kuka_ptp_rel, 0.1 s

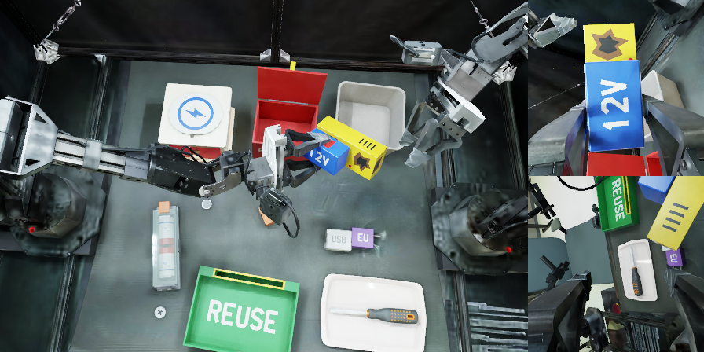R joints -52 -25 21 49 98 -24, 61 -218 331, -55 52 -66, 69 -17 -71, 71. L joints 2 11 25 -30 -34 91, 86 -93 243, 30 -95 -13, -41 -1 -91, 48. Camera -182 12 923, 30 0 -95, 4 -100 1

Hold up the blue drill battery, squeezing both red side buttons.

R: PTP_REL {A1 -1.44, A2 2.28, A3 -1.03, A4 2.11, A5 0.25, A6 1.97}
R: GRIP(72.1)
L: PTP_REL {A1 -0.93, A2 0.35, A3 0.52, A4 -1.05, A5 -3.88, A6 3.61}
L: GRIP(35.2)
